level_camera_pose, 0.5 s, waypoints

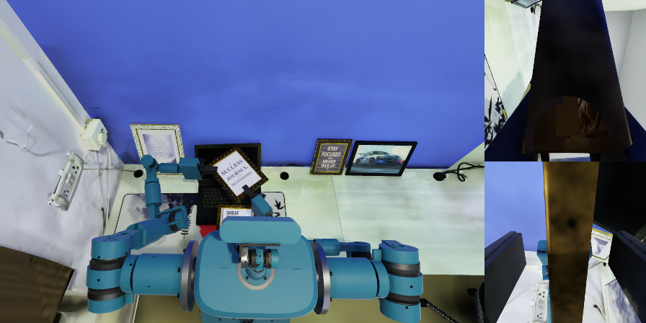R 22 1054 500, -59 1 81, 6 100 3, 54. L -122 1059 609, 100 -5 -7, -5 -100 -2, 15. Camera 1328, 0 85 53, 100 -1 0
R506764375441501581506600503054 L470765402600495493495400498015

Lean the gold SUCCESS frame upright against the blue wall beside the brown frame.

R508755382430515570506599485053 L456763411600500503501403476000
